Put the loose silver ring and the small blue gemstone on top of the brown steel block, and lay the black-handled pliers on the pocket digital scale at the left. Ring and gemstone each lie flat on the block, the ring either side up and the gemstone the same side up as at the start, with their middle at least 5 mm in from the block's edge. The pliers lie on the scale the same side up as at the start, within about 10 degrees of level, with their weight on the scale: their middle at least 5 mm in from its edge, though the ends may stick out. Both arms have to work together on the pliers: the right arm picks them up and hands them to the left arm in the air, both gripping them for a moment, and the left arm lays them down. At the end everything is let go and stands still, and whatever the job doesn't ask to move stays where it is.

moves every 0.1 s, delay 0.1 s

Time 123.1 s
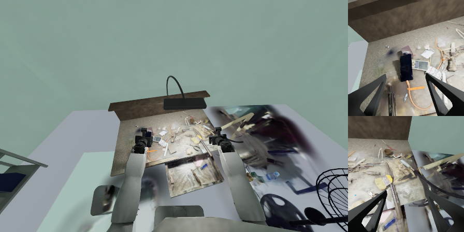C546 R583681369509561579599485501089e576653218 L435683367489560579599515503089e447653216 E500547

B520504500
B520504500
B515503500
B511503500
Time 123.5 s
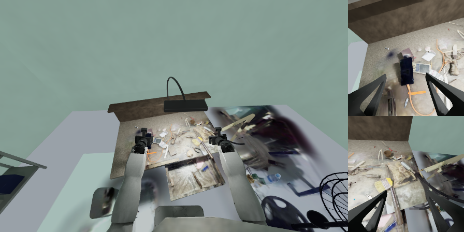C546 R588683365508561579599485502089e581655214 L439685363488560579599515503089e453655211 E500547

B506502500
hold
hold
hold
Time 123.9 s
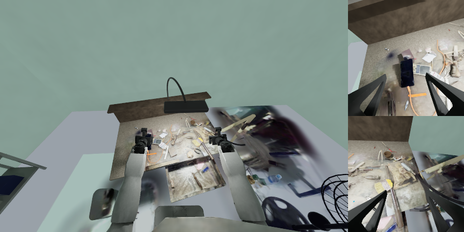C546 R586678368509561579599485501089e578650216 L438680366489560579599515503089e450650215 E500547

hold
L508504498495500499500
L517508495491500498500
L528509495487501497491
L538510495484502496491
L527505499489501497495
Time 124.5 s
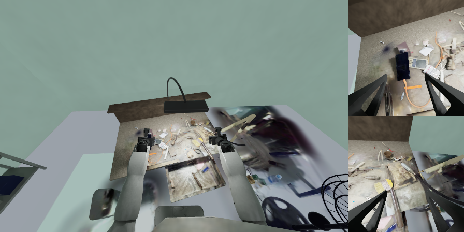C546 R586678368509561579599485501089e578650216 L444684363491572569599512500082e452650217 E500547

L525506500493501497495
L515505498492500498494
R500496500 L520507493486500498500e385467536
R500497500e500499500 L519500495487501498500e375470541
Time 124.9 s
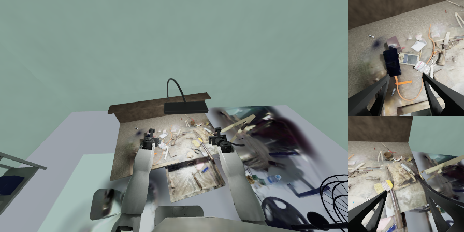C546 R591680365509561579599485501089e582650214 L458690360495579561600507498074e457650219 E500547

L518505493481501499494e370467557
R501505500 L519513487474500500494e377459572
R501504500 L517518482474501501500e396460567
R500503500 L525527475469502500494e412457573
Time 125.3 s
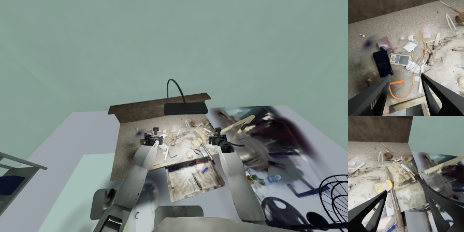C546 R590682365509561579599485500089e581652214 L467691363501582557600502495068e440649227 E500547

L527532471465502501494e428456578
L517529475469501502500e441459570
L516527478474508505500e447457569
L518524482480515508500e453454570
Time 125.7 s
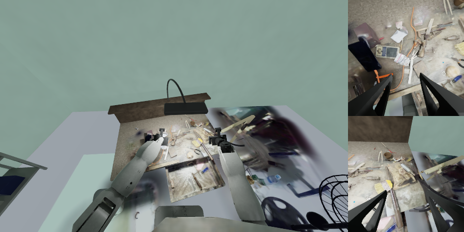C546 R590682365509560579599485500089e581652214 L479696358506592540600497491062e426642240 E500547

L520522485485521509494e460451570
L523522487488525509494e468449572
L526521490490528509494e476447574
L529521491491530509500e485445576
